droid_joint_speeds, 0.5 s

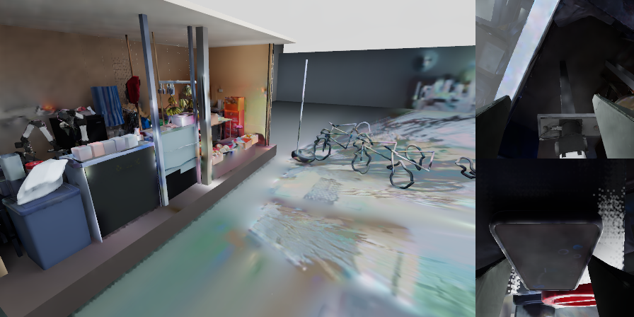R joints -58 108 52 -36 -8 84, 201 -416 235, 12 9 -99, -62 78 0, 79. L joints 11 85 108 -87 4 11, 269 254 570, 46 1 -89, -2 -100 -2, 87. Camera 2800 2283 1245, -94 -4 -35, -4 100 0

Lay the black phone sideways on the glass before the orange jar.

[0.34, -0.40, 0.31, -0.74, 0.04, -0.28, 0.27, -0.34, -0.42, -0.64, 0.50, 0.09, -0.08, 0.00]
